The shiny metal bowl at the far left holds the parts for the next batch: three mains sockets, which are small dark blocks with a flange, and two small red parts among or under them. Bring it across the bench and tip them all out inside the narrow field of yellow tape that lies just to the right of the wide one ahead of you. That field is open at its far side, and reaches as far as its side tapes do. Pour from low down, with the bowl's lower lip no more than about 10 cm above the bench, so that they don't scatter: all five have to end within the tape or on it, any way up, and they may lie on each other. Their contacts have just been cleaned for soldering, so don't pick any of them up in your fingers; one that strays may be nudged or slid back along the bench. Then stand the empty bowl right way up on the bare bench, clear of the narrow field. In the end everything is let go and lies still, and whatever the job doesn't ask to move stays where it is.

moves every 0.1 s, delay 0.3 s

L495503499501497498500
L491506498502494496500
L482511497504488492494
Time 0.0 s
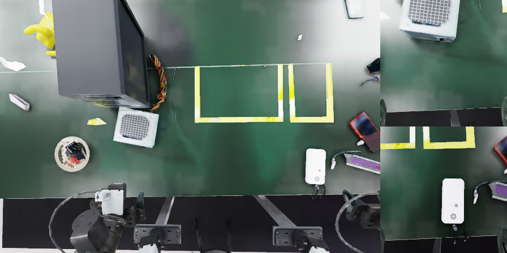C588 R625660199500586551600501499098 L447662198499588547600502498098

L476512495507482488494
L468517492510476483491
L464521491511471479493
L461525491512468475490
L460526492513467473493
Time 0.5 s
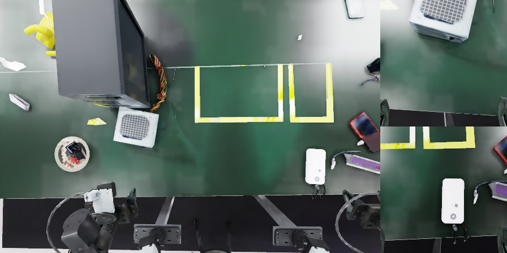C588 R625660199500586551600501499098 L438667197497587549599496514092

L460526492514467473490
L461525493515467473493
L460525494515466473490
L459527494515465472493
L457530494514465470490
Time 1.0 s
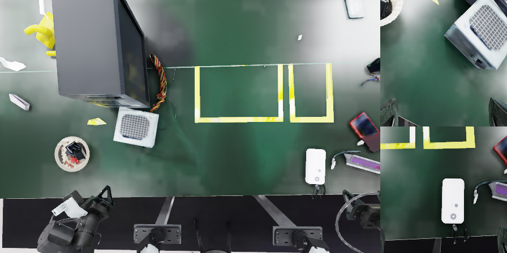C588 R625660199500586551600501499098 L417681192492581559576467556076

L457532494514464470493
L457531495514464471490
L458532494514464471493
L460537499513467472492
L462542505512470474495
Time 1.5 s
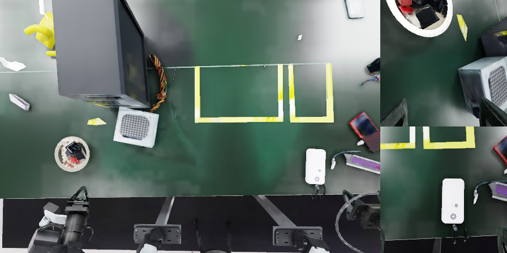C588 R625660199500586551600501499098 L395693189483573567529439574060

L475545514509479480500
L485546519505487485500
L494536517503493490500
L498528515501496493500
L500515508500497496500
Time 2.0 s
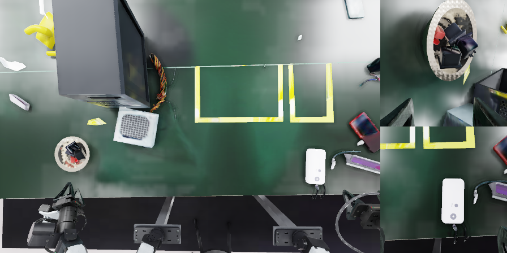C588 R625660199500586551600501499098 L378709191475568569485427567051

L500508504
L500504502
L500504501
L500504501
L500504501
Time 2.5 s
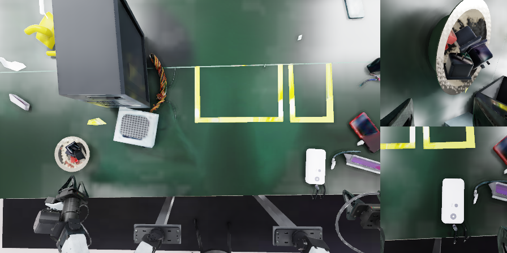C588 R625660199500586551600501499098 L377717195476569569477427564051

L500503501
hold
hold
hold
hold
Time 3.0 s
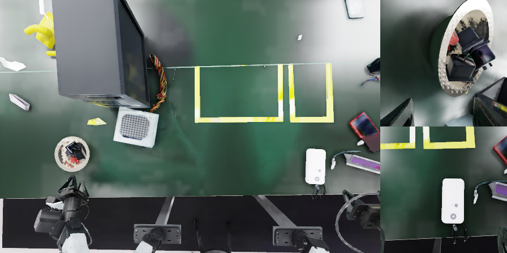C588 R625660199500586551600501499098 L377718195476569568476428565051

L497504503
L495509507
L491518513500500500495
L487522518500500500495
L486521520500500499491
L484515522500499500493
L482503522502499503492
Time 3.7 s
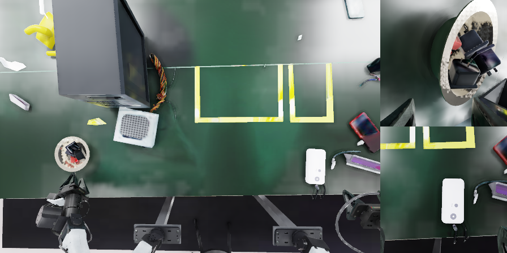C588 R625660199500586551600501499098 L375723198476569569477427565048

L483498520502499503495
L488497512
L489493508
L489490505501499503500
L490490505501499503500
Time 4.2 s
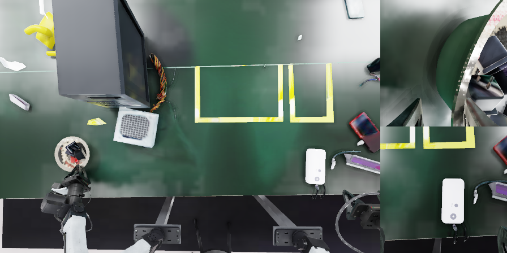C588 R625660199500586551600501499098 L373732205479570568475429566036

L491490506502500503500
L491490506502500503500
L493491504
L496495503
L498497501
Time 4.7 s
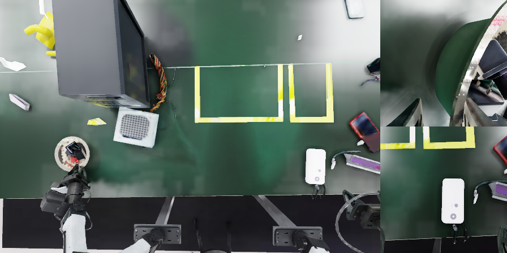C588 R625660199500586551600501499098 L372732205477570568475429565036

L499498501
hold
hold
hold
L500500500500500500487
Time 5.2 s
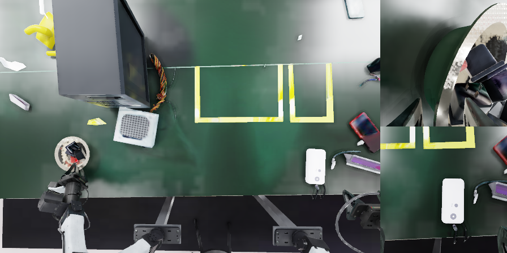C588 R625660199500586551600501499098 L370730206476569568476428565036

L500500500500500500487
L500500500500500500484
L500500500500500500490
L500500500500500500489
L500500500500500500493
L500500500500500500489
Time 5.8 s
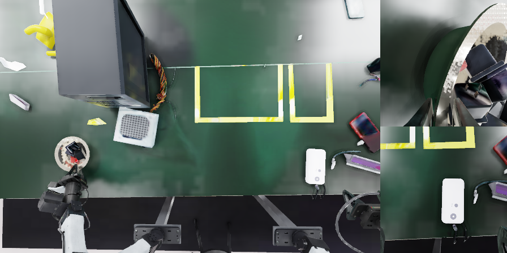C588 R625660199500586551600501499098 L370730206476569568476428565017

L500500500500500500489
L500494499500500500490
L501488499
L502475500
L504462500
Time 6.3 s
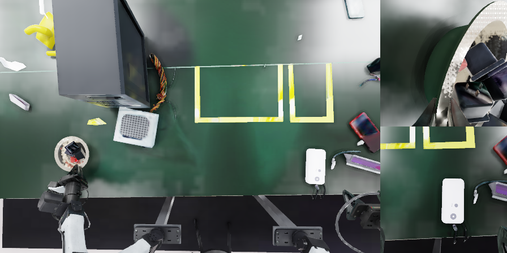C588 R625660199500586551600501499098 L370730206476569569476428565011

L508446500
L509430504504502505490
L517421509506505508490
L525417511508508509490
L538431510508510508490
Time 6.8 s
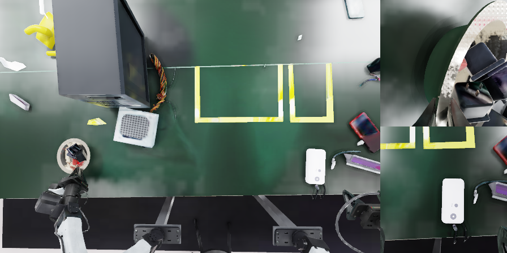C588 R625660199500586551600501499098 L374726204481575564470434569010

L545446509507512507490
L544461508506512505490
L544475504505511503490
L535485501504509501490
L529488499503507501490
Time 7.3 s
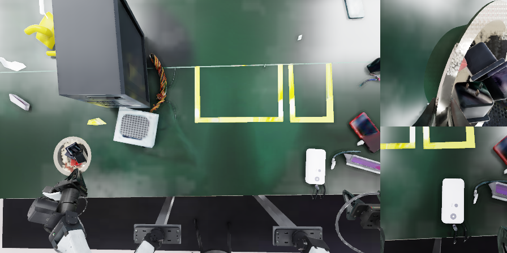C588 R625660199500586551600501499098 L386705207483572567480431569010

L519487500504506501490
L514487500504505502490
L511489499504504502490
L511489499504504501490
L511489499504504501490
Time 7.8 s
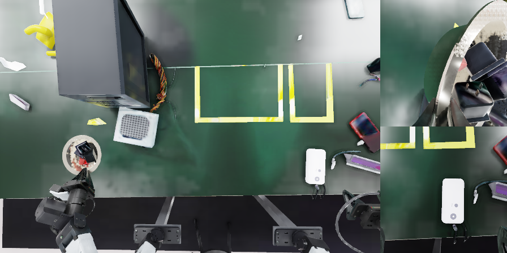C588 R625660199500586551600501499098 L395702208487572568484430570010

L510489499504504502490
L508490500504504502490
L506494501503503501490
L503498501
L501500501
hold
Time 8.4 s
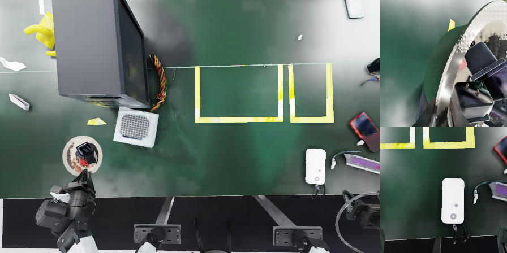C588 R625660199500586551600501499098 L397699207487570570487428569010

hold
hold
hold
L506500500
L512500501500501500490
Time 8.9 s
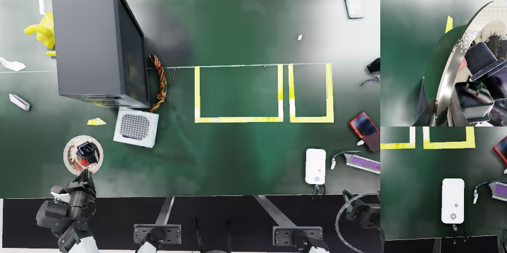C588 R625660199500586551600501499098 L397699207489569571488428568010

L524500501500503500490
L531499501500503500490
L543499501499504499490
L550500502499504499490
L558501502499504499490
L563503501498504499490
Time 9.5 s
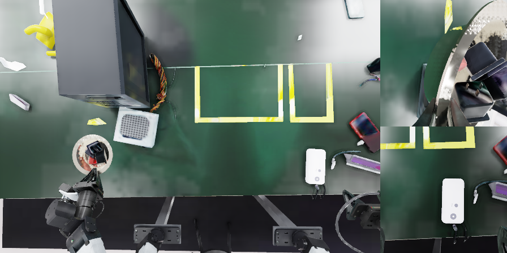C588 R625660199500586551600501499098 L407699208493568573493427568010

L563503501498503499490
L562503502497502499490
L560504502497501500490
L558505503497500500490
L556505504497499501490
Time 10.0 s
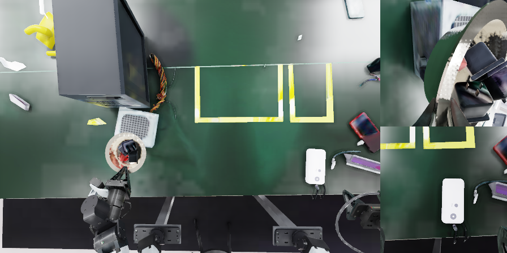C588 R625660199500586551600501499098 L438698210507567574506426567010

L555504505498498501490
L554504506498498501490
L553505508498498502490
L552510511497497502490
L553507514499496502490
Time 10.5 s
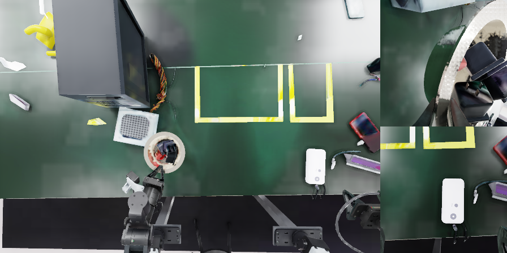C588 R625660199500586551600501499098 L471698211521567571518426565010

L552504518502495502490
L552503521504495502490
L550509521504494502490
L550515520503493502490
L549520519503493502490
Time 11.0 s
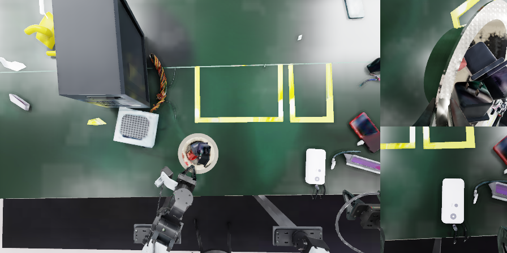C588 R625660199500586551600501499098 L500704210530571564527429565010

L548521520503493502490
L545522520504492502490
L544523520504492502490
L532525519505492501490
L521526518505491501490
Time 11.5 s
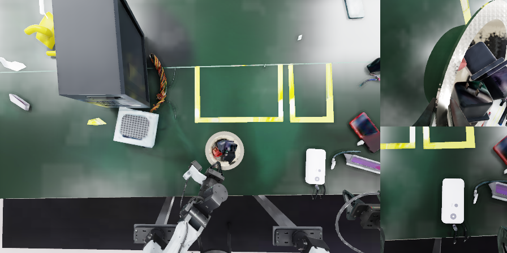C588 R625660199500586551600501499098 L525715212533571561532430564010

L507523517504491502490
L501520516504491503490
L498513516504491502490
L496511514504492503490
L495508513504492503490
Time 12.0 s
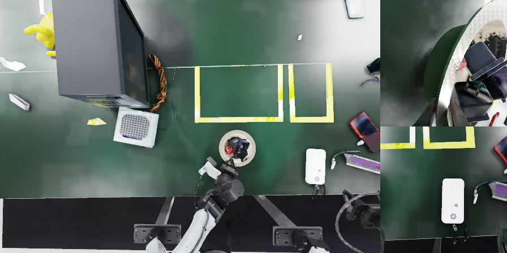C588 R625660199500586551600501499098 L538728214534571561532430564010

L494507512503492503490
L493506511503492504490
L492506510502492504490
L492506510502492504490
L493506511502493504490
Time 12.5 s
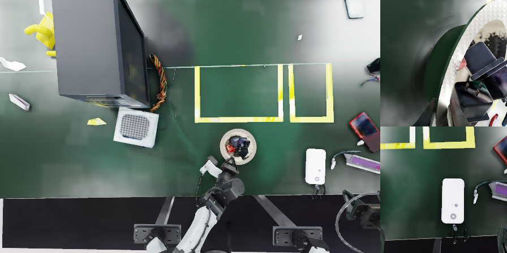C588 R625660199500586551600501499098 L540730215535570563530428563010

L492506510502493504490
L492505507502495503490
L492504505501496502514
L492504505501496502500
L493503504500497502509
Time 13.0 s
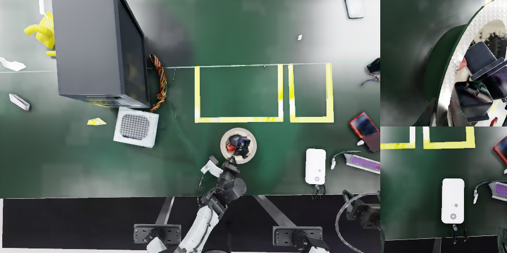C588 R625660199500586551600501499098 L540730216532569565530428562010

L496501502
L499499500499500501513
L501499498499501500514
L502499498499501500507
L502499497
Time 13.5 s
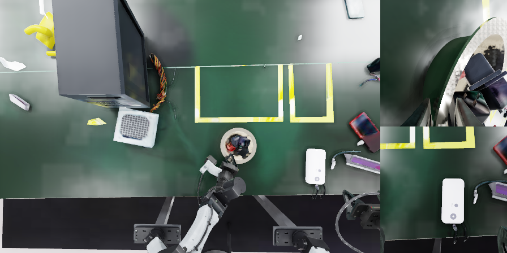C588 R625660199500586551600501499098 L538730218528569567528427563025

L502499497
L502500497
L502500497
L502499497
L502499498
L503498498
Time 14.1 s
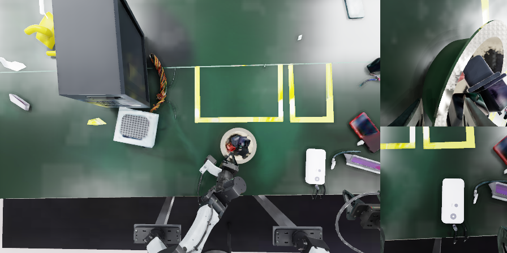C588 R625660199500586551600501499098 L538730218527569567528427563035

L503498498
L503498498
L502498499
L502498500
L501498500
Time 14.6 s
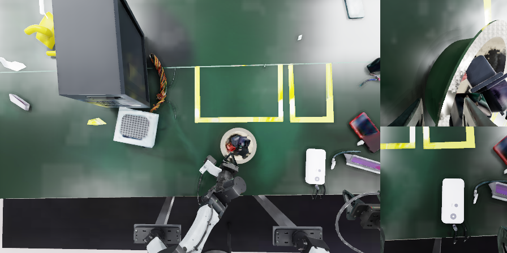C588 R625660199500586551600501499098 L538731217527569567528428563035

L501498500
L500498500
L500498500
R493503500500498498500 L500494500501500500505
R486507500500496496500 L499490499501500500505
R472515498500492491494 L497485495501500500509
R463519496501490487494 L496479491501500499506
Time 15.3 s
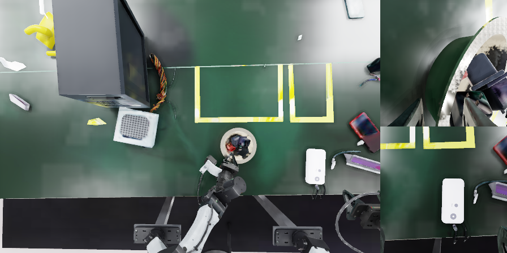C588 R625660199500586551600501499098 L538731217528570566529428564036

R451525494501487482491 L491471485502500499512
R447529494502487478494 L486469479501500499510
R444533495502487476491 L467473486500499500506
R446533496504488474493 L450481497
R446532499505488474490 L439487505
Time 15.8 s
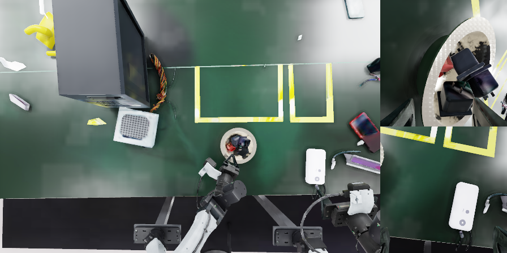C588 R606667199500586552597487521088 L537722215529569566528428563052

R446534501506488473493 L435489508498501504500
R445533502506487473490 L438489506498503504500
R443532502507485474493 L441489505498505503500
R441530503507484475490 L444490504498506503500
R438527503508483476493 L446491503498506503500
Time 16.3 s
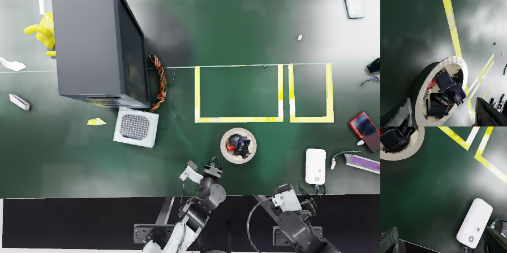C588 R576682196511583555578459548072 L516709217527567569524426563055

R434523505509482478491 L453493502498507502500
R433522506509480478494 L460493503498507501500
R443527512508482480493 L474494502499507501500
R453533517507484482495 L485491503501507500500
R477534524505489487500 L495491502502506500500
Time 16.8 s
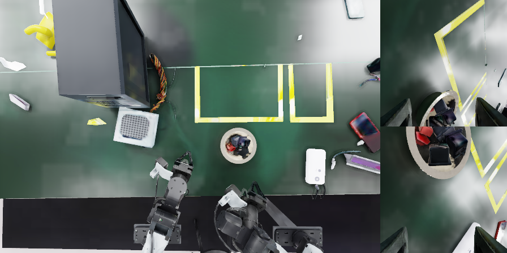C588 R549699194522576561544436563057 L491701221525569568524428565055

R493533527504493491500 L499494501501505500500
R505524522503496493500 L501497500501503500500
R514523518501498492500 L500497501
R511516510501499492500 L500498501
R508510505501499494500 L499498501
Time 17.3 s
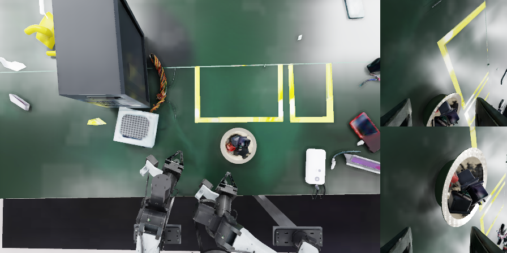C588 R532713201520570569525428565051 L485700221528570566527428564055

R506506502501499495500 L499498501
R506505502501500496500 L499498501
R506504502501500496500
R505504502501500496500
R505504502501500497500
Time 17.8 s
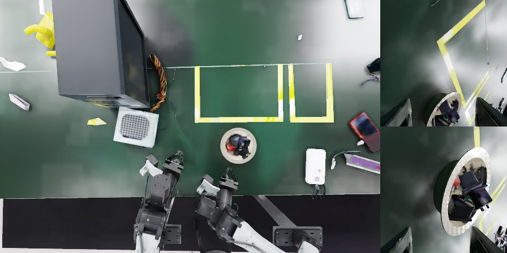C588 R534717203521569569522428566051 L485699221529570566528428564055

R504503502
R502502501
hold
hold
hold
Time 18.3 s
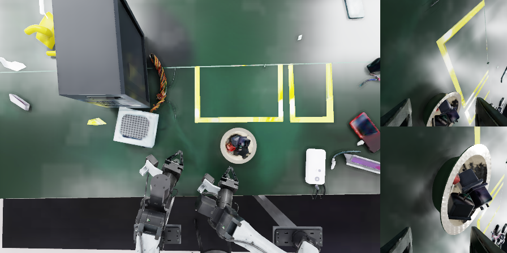C588 R535718204523568570520427565051 L485699222529569566528428564055

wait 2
R503504503
R506508507
R515516514
R520520519
R520521520498499497490
R516519519497499497490
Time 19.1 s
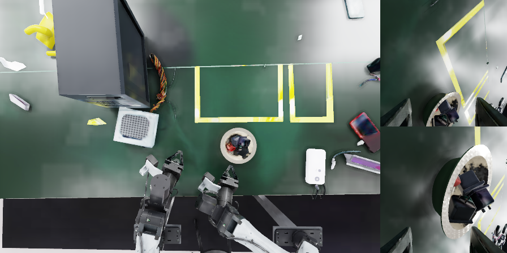C588 R536720206522567571521426564051 L485699222529569566528428563055

R509516515497498498491
R506515512497498498495
R502511505496497499500
R500507501496497499500
R499504498497498500500
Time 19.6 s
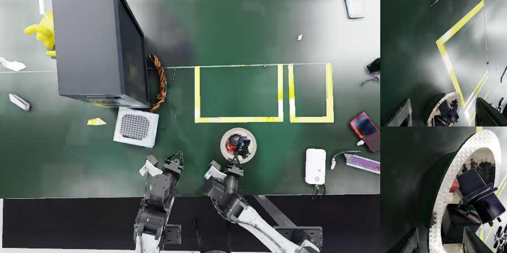C588 R543727215524566571521425562038 L485699222529569566528428563055

R498503498497499501500
R498503498
R498503498
R498503498
R499502499
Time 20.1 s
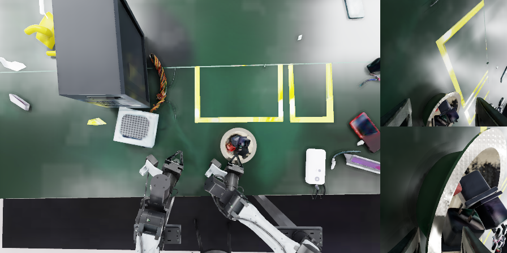C588 R543729216525566571519425563037 L485699222529569566528428563055

hold
hold
hold
hold
hold
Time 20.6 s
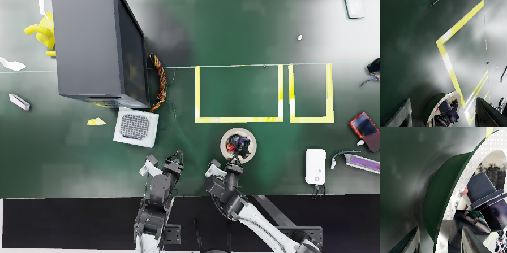C588 R543730216523568569519427565037 L485699222529569566528428563055

R499498501
R499498501
R499498501
R499498502501500501488
R499498502501500501488
R499498501501500501484
R499498501501500501489
R499498501501500501488
R499499501501500500493
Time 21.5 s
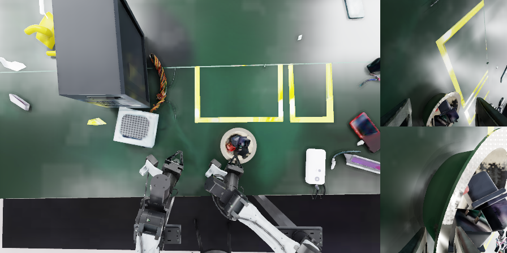C588 R543730216524568569519427566023 L485699222529569566528428563055

R499498501501500500489
R500498500501500500489
R501492502501500500490
R503486504501500500490
R507475509501500500490
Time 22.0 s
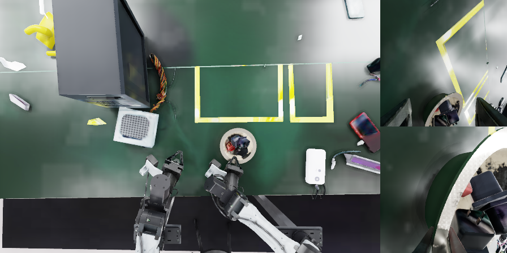C588 R543730216523569569520427566011 L485699222529569566528428563055

R511464515
R522459529
R528455543505500502490
R534460554506499502490
R538468559506498501490
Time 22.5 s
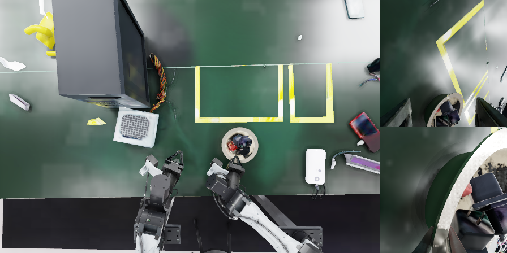C588 R546729217525571566519430569011 L485699222529569566528428563055

R542477559504497499490
R542482558502496498490
R540486558501495498490
R537491560501495498490
R537496559500494498490
